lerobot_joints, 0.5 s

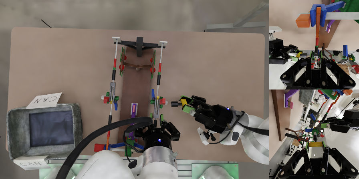R joints 7 -14 -6 -161 110 96 92, 420 -167 215, 34 93 12, -52 8 85, 56. L joints -24 -7 -33 -121 25 132 116, 372 -67 230, 48 -6 -87, 11 99 0, 31. Camera 455 -8 852, 2 2 -100, -1 -100 -2
{"right_j1.pos": 6.8, "right_j2.pos": -13.8, "right_j3.pos": -6.3, "right_j4.pos": -161.2, "right_j5.pos": 110.1, "right_j6.pos": 95.8, "right_j7.pos": 92.2, "right_grip.pos": 64, "left_j1.pos": -24.4, "left_j2.pos": -6.9, "left_j3.pos": -32.9, "left_j4.pos": -120.6, "left_j5.pos": 25.4, "left_j6.pos": 131.6, "left_j7.pos": 116.1, "left_grip.pos": 35}

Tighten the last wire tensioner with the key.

{"right_j1.pos": 6.8, "right_j2.pos": -13.8, "right_j3.pos": -6.3, "right_j4.pos": -161.2, "right_j5.pos": 110.1, "right_j6.pos": 95.8, "right_j7.pos": 92.2, "right_grip.pos": 19, "left_j1.pos": -25.5, "left_j2.pos": -9.8, "left_j3.pos": -32.8, "left_j4.pos": -118.9, "left_j5.pos": 22.4, "left_j6.pos": 127.5, "left_j7.pos": 118.1, "left_grip.pos": 35}
